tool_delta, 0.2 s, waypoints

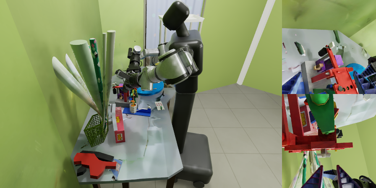R -62 658 1154, -6 49 -87, 97 -17 -17, 23. L -123 589 996, -60 44 66, 36 -59 72, 82. Camera 886, 0 57 82, 100 0 0

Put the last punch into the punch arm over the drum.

R465507476500500499501 L500500500500500500501
